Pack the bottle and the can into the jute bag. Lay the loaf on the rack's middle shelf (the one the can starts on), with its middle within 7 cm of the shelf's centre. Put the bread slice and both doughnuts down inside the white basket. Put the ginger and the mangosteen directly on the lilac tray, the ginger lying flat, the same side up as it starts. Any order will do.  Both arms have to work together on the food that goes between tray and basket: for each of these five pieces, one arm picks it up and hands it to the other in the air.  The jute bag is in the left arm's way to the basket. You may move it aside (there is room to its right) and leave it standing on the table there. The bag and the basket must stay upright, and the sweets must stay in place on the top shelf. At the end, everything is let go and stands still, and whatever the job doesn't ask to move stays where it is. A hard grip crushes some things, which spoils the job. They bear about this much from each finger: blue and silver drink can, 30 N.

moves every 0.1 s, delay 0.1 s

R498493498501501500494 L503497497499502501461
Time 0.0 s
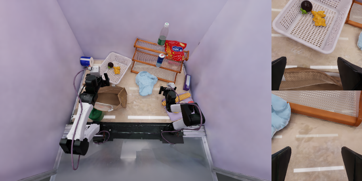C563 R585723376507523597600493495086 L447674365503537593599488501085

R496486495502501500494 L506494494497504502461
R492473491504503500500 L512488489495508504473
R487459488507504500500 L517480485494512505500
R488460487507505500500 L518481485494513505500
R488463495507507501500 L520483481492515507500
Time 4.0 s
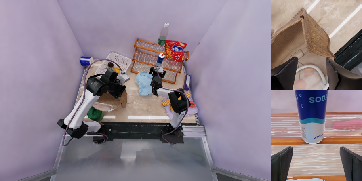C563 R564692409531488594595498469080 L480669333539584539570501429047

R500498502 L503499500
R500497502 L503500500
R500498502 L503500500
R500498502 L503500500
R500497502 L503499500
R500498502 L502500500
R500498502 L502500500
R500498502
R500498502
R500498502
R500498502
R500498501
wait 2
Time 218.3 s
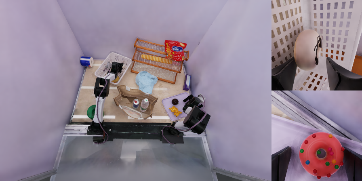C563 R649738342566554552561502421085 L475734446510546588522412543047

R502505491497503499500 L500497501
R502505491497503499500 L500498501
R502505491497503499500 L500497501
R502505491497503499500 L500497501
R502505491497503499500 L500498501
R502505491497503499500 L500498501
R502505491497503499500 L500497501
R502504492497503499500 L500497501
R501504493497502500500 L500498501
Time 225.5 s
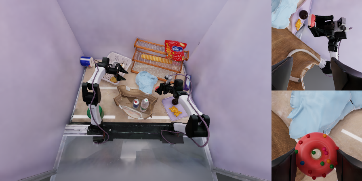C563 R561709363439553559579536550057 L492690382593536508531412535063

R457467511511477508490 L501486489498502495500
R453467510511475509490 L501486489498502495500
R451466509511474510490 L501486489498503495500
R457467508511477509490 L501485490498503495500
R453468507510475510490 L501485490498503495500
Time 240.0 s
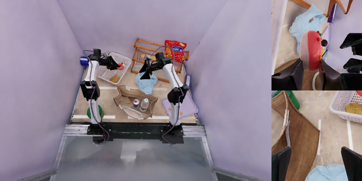C563 R518680379404525485494532595085 L474691406582546533547412506021

R501513501496500499500 L467533526504495508490
R500508501 L475542523504495508490
R500505501 L483548522505496509490
R500504500 L490554522507497509490
R500503500 L492559524509497510490
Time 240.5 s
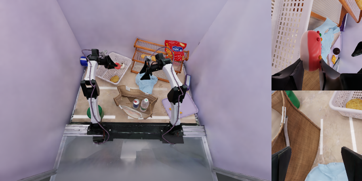C563 R519683380404525485495535593085 L466700415576551541556417499021

R500503500 L494562525511496510490
R500502500 L496555524511496509490
R500502501 L501550522510497507490
R500503501 L503542521510498505490
R500502501 L503540519508498504490
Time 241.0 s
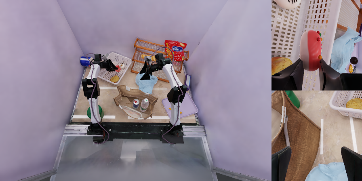C563 R519684380404525485495536593085 L465715420569553548564423493021

R500502501 L502543514504497503490
L502542511501497502490
L501538508
L501532506
L501531504498497499490
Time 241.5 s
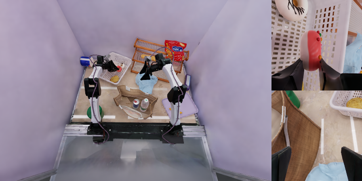C563 R519684380404525485495536593085 L467722425568552552566426487021

L501531503497497499490
L502532503497497498490
L502532502496497499490
L501532501496497499490
L500528500495498499490
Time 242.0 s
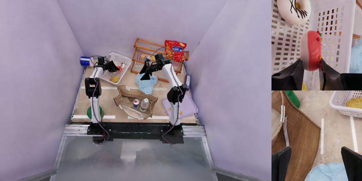C563 R519684380404525485495536593085 L468725426567550554566427486021

L499526500495498499490
L499524499495498499490
L499522499496498499490
L499519500496498499490
L499519500496498499490
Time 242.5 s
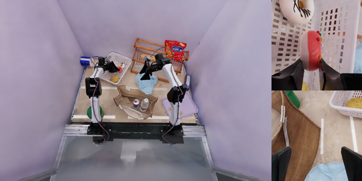C563 R519684380404525485495536593085 L468728426567551554566426486021

L499519500496498499490
L499519500496498499490
L499519500496498499490
L499517500497498499490
L499512500
L499505500
L499502500
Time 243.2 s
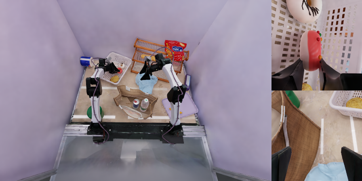C563 R519684380404525485495536593085 L468732426567552553566426489021

L499502499
L499503498
L499503498
hold
hold
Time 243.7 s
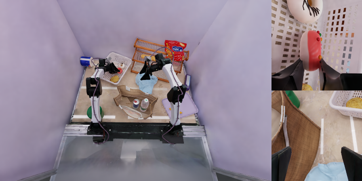C563 R519684380404525485495536593085 L468732426567552553566425489021

hold
L499500499499499500527
L499500499499499500527
L499499500500500500524
hold
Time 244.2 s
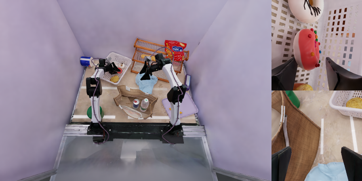C563 R519684380404525485495536593085 L468733426567552553566425490046

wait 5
L498497497
L496496496
L491492491
L486487487
L481479485
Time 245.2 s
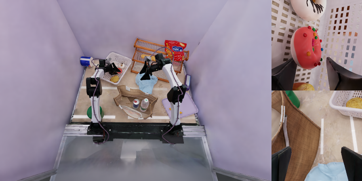C563 R519684380404525485495536593085 L468734425567553552566425491048

L476472483
L478458486
L482446488503501500500
L488433489504502500500
L490424490504502499500
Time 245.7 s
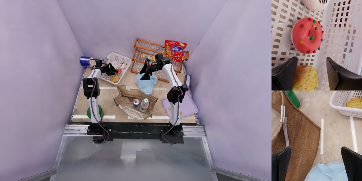C563 R519684380404525485495536593085 L461731421566554552566425494048

L488421489504502499500
L484423487504502499500
L484436484503502499500
L486449484
L491465486
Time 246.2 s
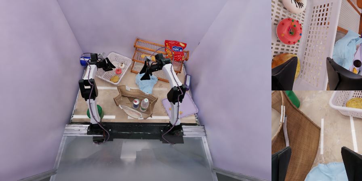C563 R519684380404525485495536593085 L457710419566553553566426492048

L496473489
L498476492502502499500
L498475494504502500500
L497474495505502500500
L497474496505502500500
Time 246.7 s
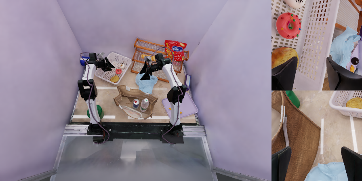C563 R519684380404525485495536593085 L456709417566555551566425494048

L497474496505501500500
L497473496505501499500
L497473497505501499500
L497473497505501499500
L497473497505501499500
L497473497505501499500
L497473497505501499500
L497475497505501500500
L498479498504501500500
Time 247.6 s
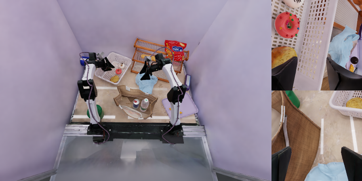C563 R519684380404525485495536593085 L456706417567554552566425493048

L499489498
hold
L500505498
L500505498
L500505499
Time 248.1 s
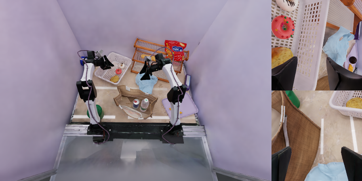C563 R519684380404525485495536593085 L456701417567552554566425490048

L500505499
L500505499
L500504499
L500504499
L500504499
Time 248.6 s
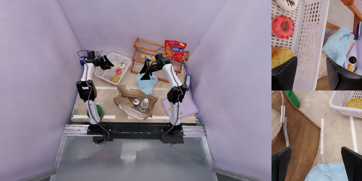C563 R519684380404525485495536593085 L456701416567552553566425490048

L500504499
L500504500
L500504500
L500504499
L500504500
